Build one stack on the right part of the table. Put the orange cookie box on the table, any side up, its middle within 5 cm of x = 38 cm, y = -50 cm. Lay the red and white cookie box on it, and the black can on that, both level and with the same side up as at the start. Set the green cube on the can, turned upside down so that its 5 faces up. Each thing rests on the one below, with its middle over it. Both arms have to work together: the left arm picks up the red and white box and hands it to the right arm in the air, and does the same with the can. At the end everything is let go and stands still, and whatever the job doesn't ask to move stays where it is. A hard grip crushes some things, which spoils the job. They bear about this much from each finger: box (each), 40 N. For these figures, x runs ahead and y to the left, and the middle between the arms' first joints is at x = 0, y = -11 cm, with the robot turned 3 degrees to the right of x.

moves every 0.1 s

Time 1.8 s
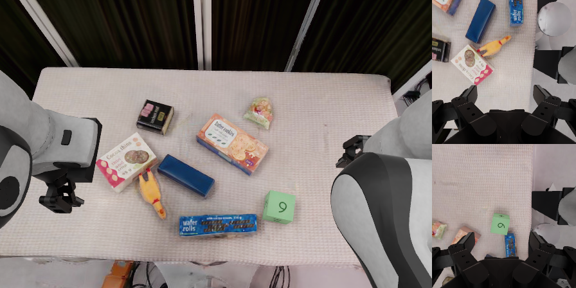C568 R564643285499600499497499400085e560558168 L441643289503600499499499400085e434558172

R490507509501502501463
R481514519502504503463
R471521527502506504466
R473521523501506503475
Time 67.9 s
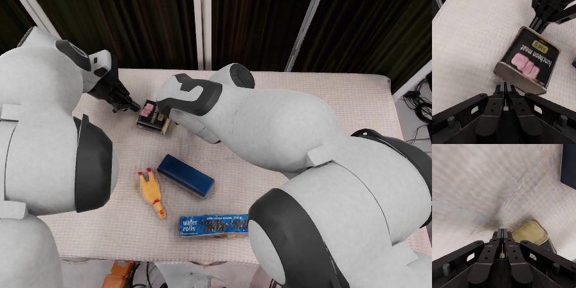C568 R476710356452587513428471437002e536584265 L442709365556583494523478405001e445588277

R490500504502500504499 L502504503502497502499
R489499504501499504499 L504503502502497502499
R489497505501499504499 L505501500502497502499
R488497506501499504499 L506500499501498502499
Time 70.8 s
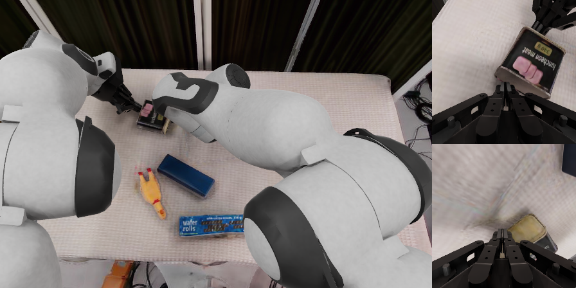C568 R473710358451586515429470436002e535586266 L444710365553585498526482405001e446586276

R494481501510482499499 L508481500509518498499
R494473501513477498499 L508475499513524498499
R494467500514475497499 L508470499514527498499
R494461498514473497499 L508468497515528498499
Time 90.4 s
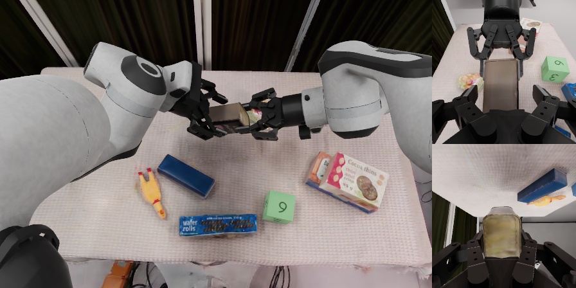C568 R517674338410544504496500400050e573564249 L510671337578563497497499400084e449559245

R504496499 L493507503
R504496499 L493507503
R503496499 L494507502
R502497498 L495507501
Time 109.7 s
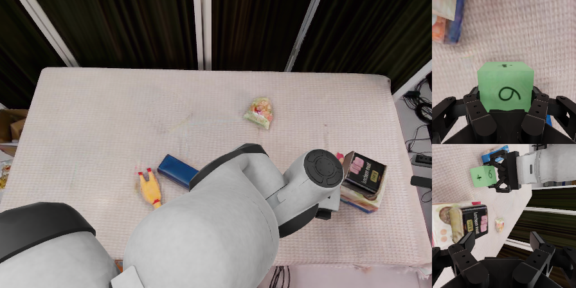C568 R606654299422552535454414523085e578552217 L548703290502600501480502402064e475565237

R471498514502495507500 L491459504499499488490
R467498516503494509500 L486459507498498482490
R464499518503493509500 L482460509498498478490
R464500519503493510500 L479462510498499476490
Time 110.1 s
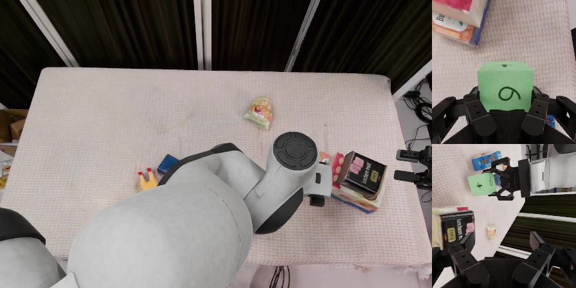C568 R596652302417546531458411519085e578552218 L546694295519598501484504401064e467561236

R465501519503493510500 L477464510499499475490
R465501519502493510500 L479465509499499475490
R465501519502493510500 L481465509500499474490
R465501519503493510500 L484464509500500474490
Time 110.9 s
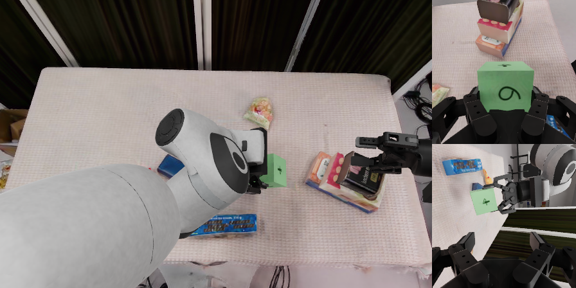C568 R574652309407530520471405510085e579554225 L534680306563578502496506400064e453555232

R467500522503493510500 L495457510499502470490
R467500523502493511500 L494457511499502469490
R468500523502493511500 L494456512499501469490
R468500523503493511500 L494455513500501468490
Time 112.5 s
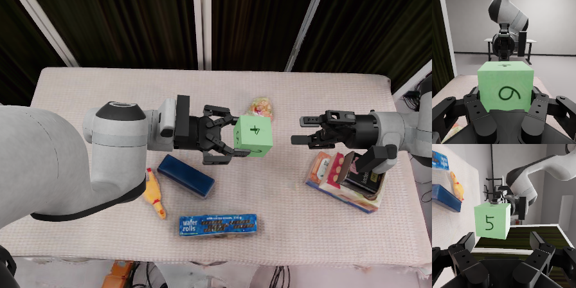C568 R545650319400506502494400501085e581561240 L522657319599515501501497400064e443557242

R490502514501498505500 L503473514504500485490
R489501514501498505500 L502473514504500485490
R490501514501498505500 L502474513504500485490
R493502513501498505500 L503476511504500487490
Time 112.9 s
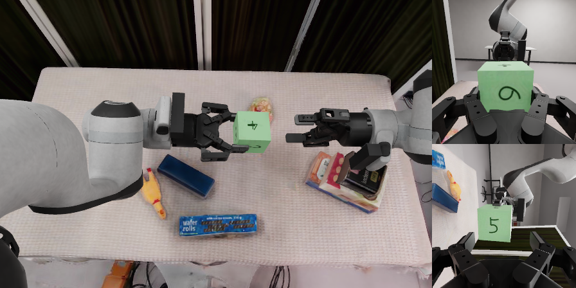C568 R542650320400504500496400501085e581562242 L521655320600509500501496400064e442558244

R496502511501499504500 L504478510505500489490
R498502511501499503500 L505479509505500491490
R499502510501500503500 L506478508505500491490
R499501510501499503500 L506478508505500491490
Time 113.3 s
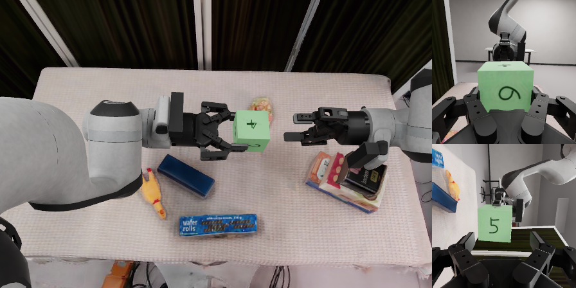C568 R541650321400502500498400500085e582562243 L521655321600507500501496400064e442559245

R499502509 L505478507505499491490
R500502506 L504482506504500493490
R501502504 L502489504503500495490
L501494502
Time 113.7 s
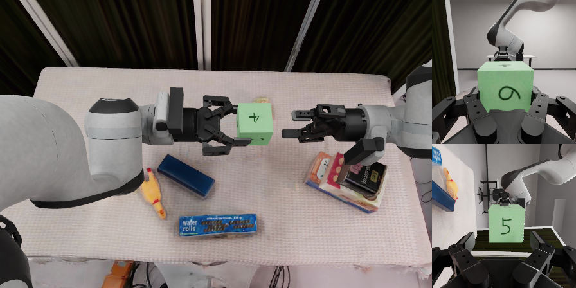C568 R541651323400500499500400500085e582564246 L522650323600500501501500400064e442559246

hold
R501498499
R500498498
R499499498
R499499498
R499499498
R499499498
R499499498
R499499498
R499496498
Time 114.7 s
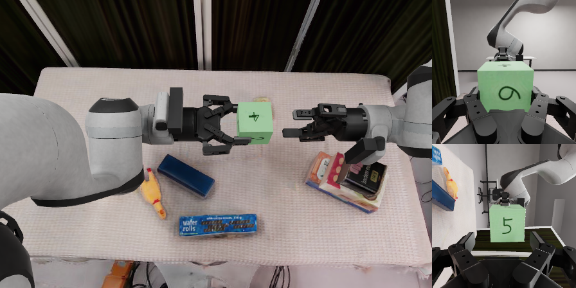C568 R541650324400500499500400499085e583564246 L522650323600499501501500400064e442559246

R499494497499501499500
R499492497
R499491496499501498500
R486492497
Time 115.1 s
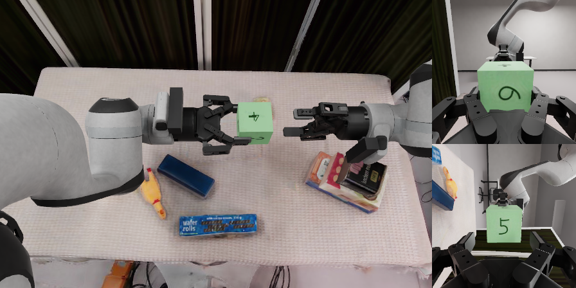C568 R541648323400501499499400498085e581563244 L522650323600499501501500400064e442559246

R472493497
R463497498
R459501499497501499500
R463504499497502498500
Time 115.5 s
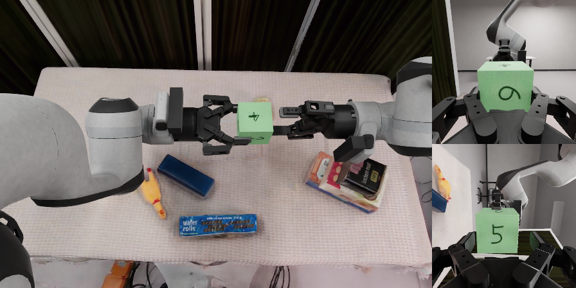C568 R532646323400500498500400497085e578561243 L522650323600499501501500400064e442559246

R469505500497502498500
R476506500497502498500
R480506501498502498500
R486507501498502498500
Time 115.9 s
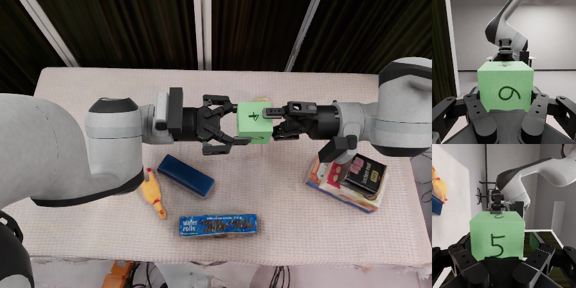C568 R524647322400500497500400498085e576561243 L522650323600499501501500400064e442559246

R490506501498502498500
R494505501498502498460
R497505502498502498460
R498504502499502497460
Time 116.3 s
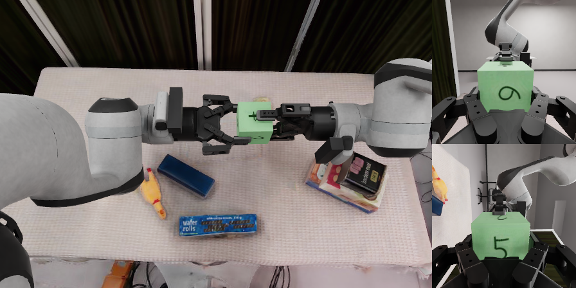C568 R523648322400500498500400499068e575561243 L522650323600499501501501400064e442559246

R497502502499502498460
R497500501499501499460 L501502498
R497501501499501499460 L501502498
R497501501499501499460 L501502498
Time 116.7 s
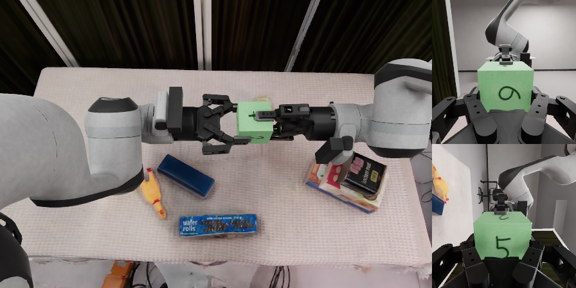C568 R523648322400501498499400499064e575561242 L522650323600499501501501400064e442559246

R497500501 L501502498
R497500501 L501502499
R497500501 L501502499
R498500501 L502501499
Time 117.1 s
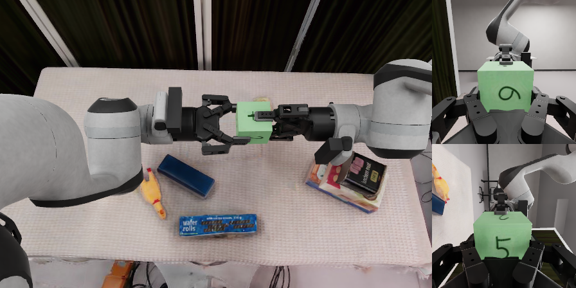C568 R523648322400502499498400499064e575560242 L521650323600499501501500400064e442559246

R498500501 L502501498500500501521
L503501498500500501521
L503501498500501501521
L502501499500500501515
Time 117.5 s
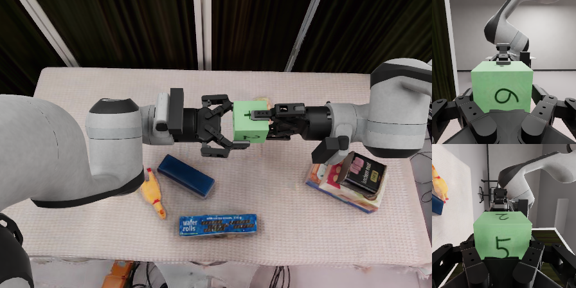C568 R521648323400502499498400499064e574560242 L522650322600499500500500400082e442559246

R505501500 L499500502500500501506
R507501500 L497500504
R507501500 L496500504
R506501499 L497499503
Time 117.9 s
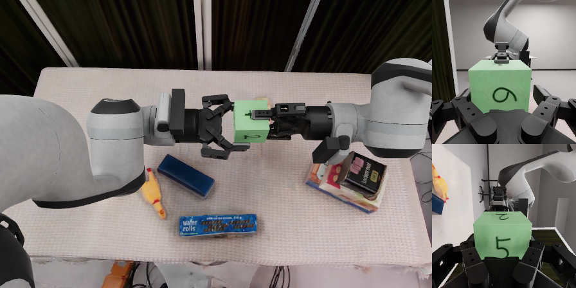C568 R522648323400502500498400500064e574560242 L522650322600500500500500400085e442559246

R504501499 L497499503
R501500498 L498498502
R500500498 L499498502
R499500497
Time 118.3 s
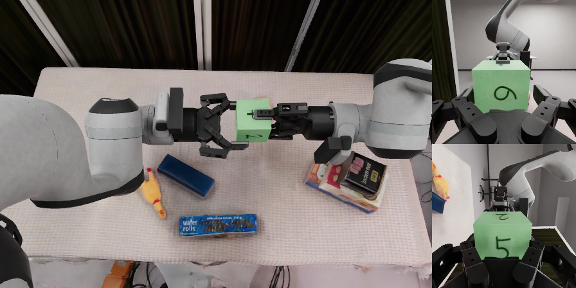C568 R522648323400502501498400500064e575560241 L522650323600500501501500400085e442559246

R514500497499499499490 L488499500
R529500496499499497490 L476500500
R536500497499499496490 L471501499
R541499497498499491490 L462500497
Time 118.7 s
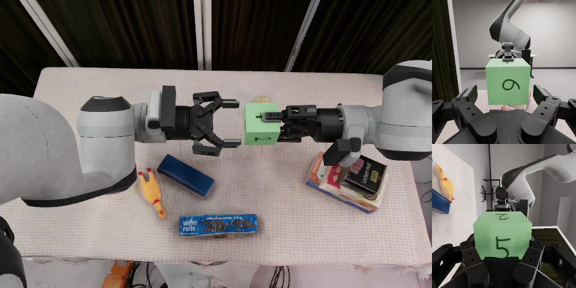C568 R529649322400505501495400501064e576560241 L516651324600502502502500400085e440559246

R541499496496499486490 L456498494
R537499494495499481490 L452497492500502497500
R535499493494500477490 L449496491500501497500
R533501494494501474490 L464496490499501497500
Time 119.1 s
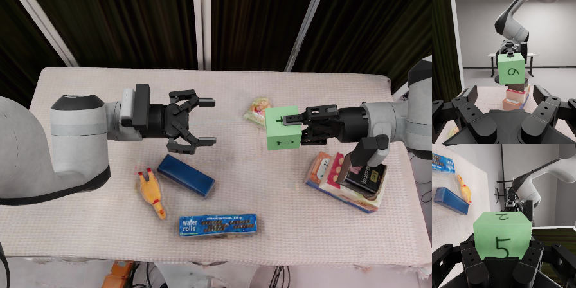C568 R540650320402520499480402507064e575557236 L503651325600502503503500400085e437558246

R532501493494502472490 L480496490500502497500
R532502493494503472490 L494496489500502498500
R532503492494503472490 L501496489500503498500
R532505491495504472490 L502497489500503498500
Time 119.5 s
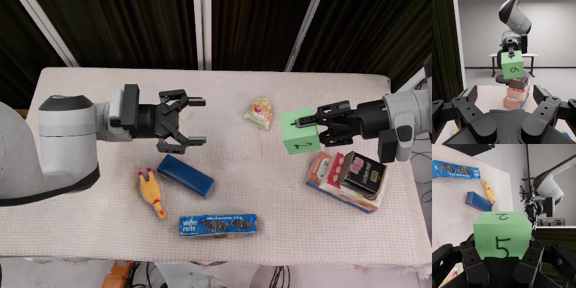C568 R550650318411545498455412513064e571554228 L499651325600502503503500400085e435558245

R532506490495505472490 L502497489500503498500
R532506489495505473490 L501498491
R532506488495505473490 L500499494
R532506489496506473490 L498499497
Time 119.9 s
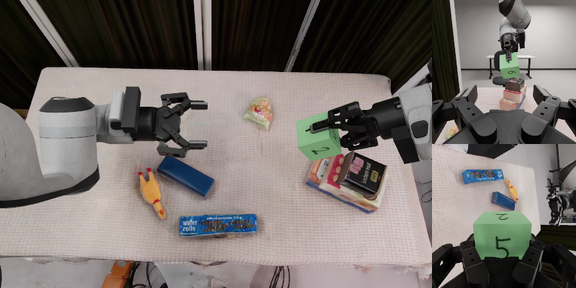C568 R560652316425566498435427521064e568551220 L500650323600500501501500400085e435558245

R532506490497506472490 L498500499
R531505490497506472490
R530505490497506472490
R530505490498506472490
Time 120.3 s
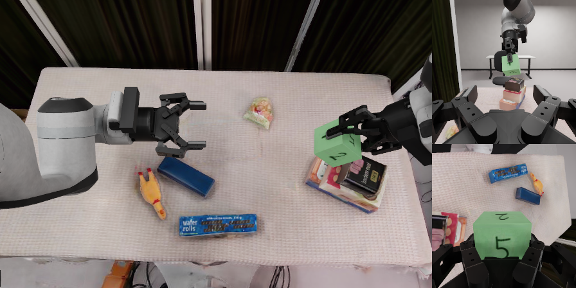C568 R571653313445583498420447528064e564550213 L499650322600500501501500400085e435558245

R531506490498506472490
R533508490499507473490
R535510490499507473490
R536512491500507474490
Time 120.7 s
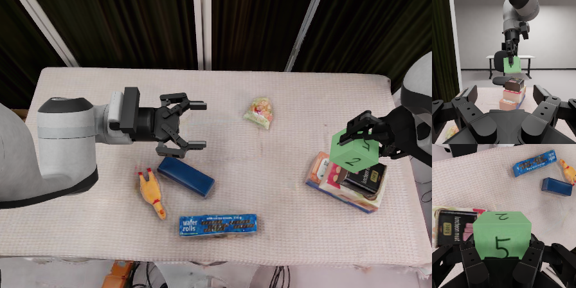C568 R581655310468595498411470534064e560550208 L499650322600500501501500400085e436558245

R533512492500506477490
R529510493501505480490
R520507495501503486490
R517505496501503488490
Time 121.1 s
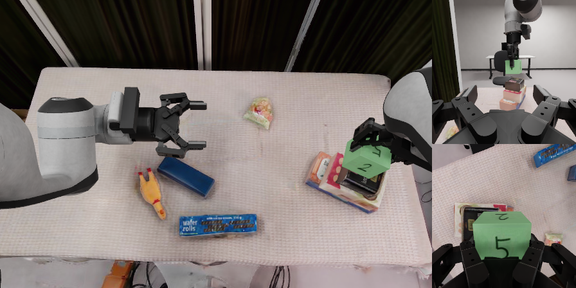C568 R588658308484599498409486539064e558550206 L499650322600500501501500400085e436558245

R516504497501502489490
R515504498502502489490
R514504498502502490490
R513504498502502491490
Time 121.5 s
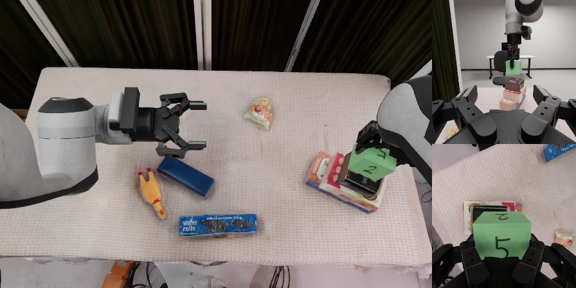C568 R592659308491600498409493541064e558550206 L499650322600500501501500400085e436558245

R512504498502502491490
R512503499502501491490
R510502499501501492490
R507501500501501494490
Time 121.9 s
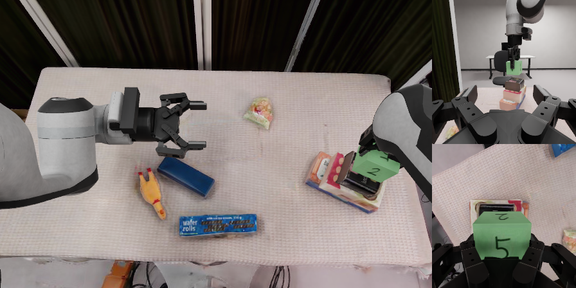C568 R594660307497600498410498543064e557550205 L499650322600500501501500400085e436558245

R505501500502500495490
R504500501502500496490
R504500501502500497490
R504500501502500497490
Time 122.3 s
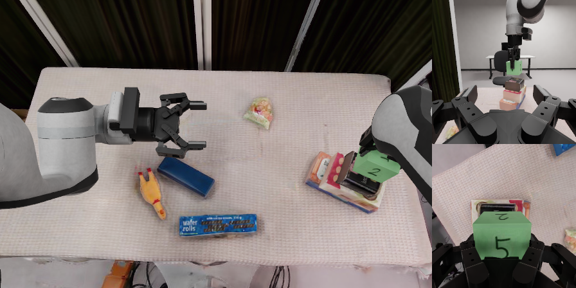C568 R595660307498600498410499543064e557550205 L499650322600500501501500400085e436558245

R503500501502500497490
R502500500501499497490
hold
hold
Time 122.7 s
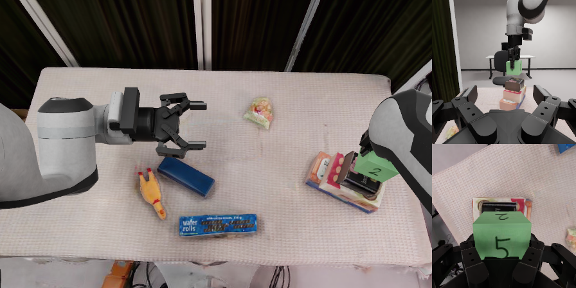C568 R595660307500600499409501542064e556550205 L499650322600500501501500400085e436558245

hold
hold
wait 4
R501509500
R502515499501500500490
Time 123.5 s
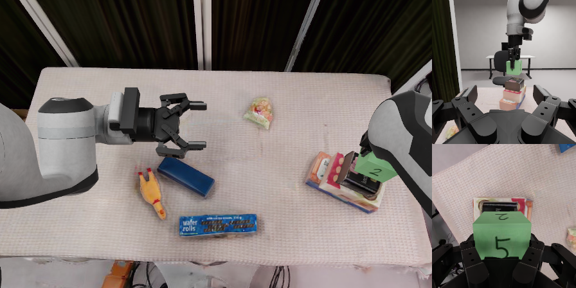C568 R595661307501600500409501542064e556550205 L499650322600500501501500400085e436558245

R503518499
R503519499
R503518500
R503515501501500500490
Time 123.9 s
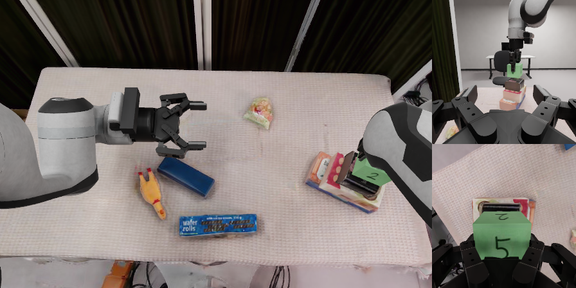C568 R596665306501600501410501543064e557550205 L499650322600500501501500400085e436558245

R502513501
R502512501
R502512501
R502511501
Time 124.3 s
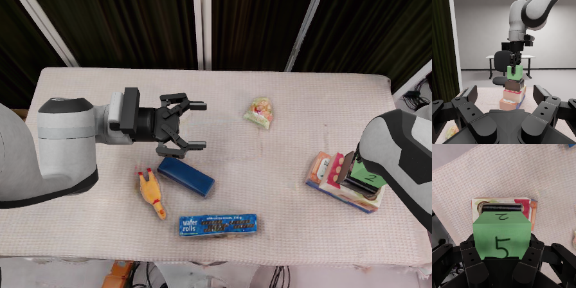C568 R596668305502600502410501543064e557550206 L499650322600500501501500400085e436558245

R502510502
R502509502
R502507502
R502505502
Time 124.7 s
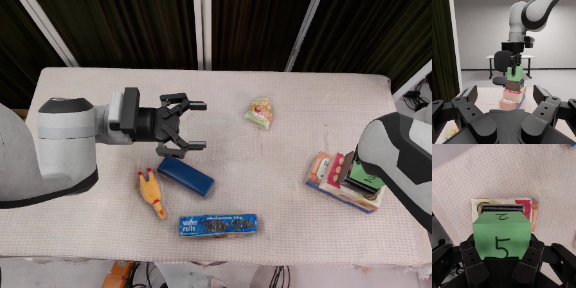C568 R597669305502600502410501543064e558550207 L499650322600500501501500400085e435558245

R501504502
R501503502
R501503502
R501502502
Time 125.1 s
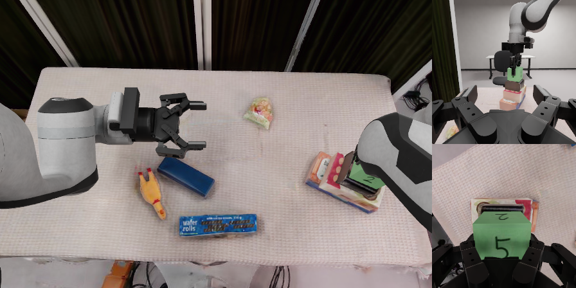C568 R597670305502600502410501543064e558550208 L499650322600500501501500400085e435558245

R501501502
R501500502
R501499502
R501498502
R501499502
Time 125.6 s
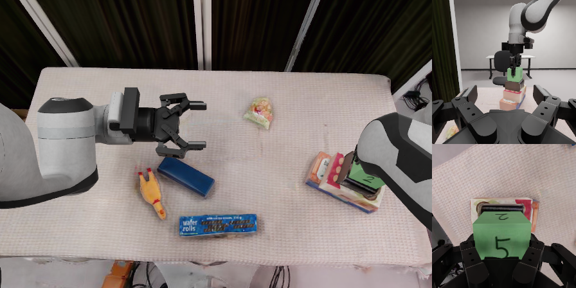C568 R597670306502600502410501543064e558550208 L499650322600500501501500400085e435558245

hold
hold
hold
hold
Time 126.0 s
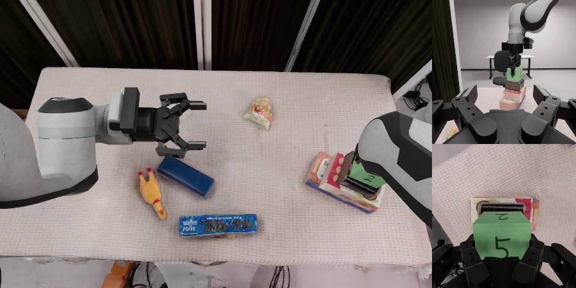C568 R597670306502600502410501543064e559550209 L499650322600500501501500400085e435558245

hold
hold
R500499499500499500521
R499499499500499500521
R499499499500499500521
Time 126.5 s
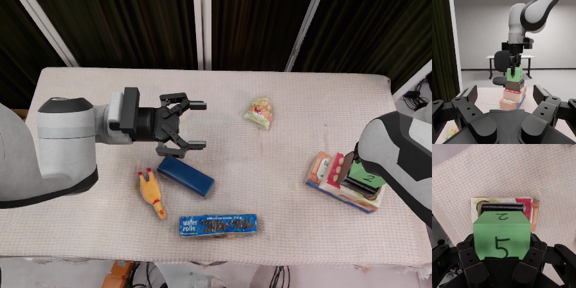C568 R597671306502600502410501543074e559550209 L499650322600500501501500400085e435558245

R499499499500499500515
R499499499500500500506
hold
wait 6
R499489499
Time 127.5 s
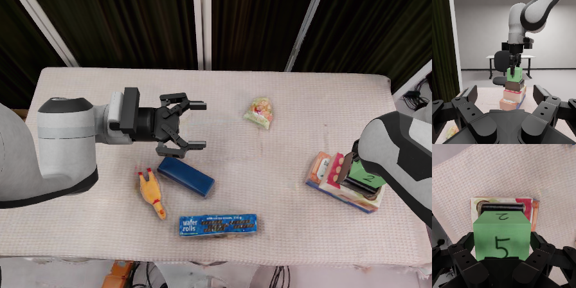C568 R597670306502600502409501542085e558550208 L499650322600500501501500400085e435558245

R499479499
R499470499
R499464500
R498458500
